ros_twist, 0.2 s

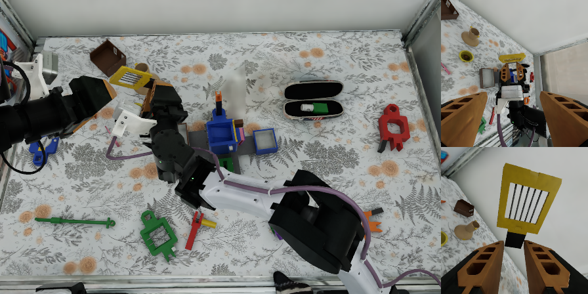R 418 133 236, 97 23 7, 6 -53 85, 28. L 334 215 317, 57 -60 -55, 0 -68 73, 78. Camera 5 -2 845, 42 0 -91, -1 -100 -1

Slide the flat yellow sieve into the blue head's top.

right_twist: {linear: {x: -0.033, y: 0.027, z: 0.018}, angular: {x: 0.09, y: -0.07, z: 0.02}}
right_gripper: {position: 0.014}
left_twist: {linear: {x: 0.001, y: -0.003, z: 0.008}, angular: {x: -0.03, y: -0.02, z: -0.01}}
left_gripper: {position: 0.078}
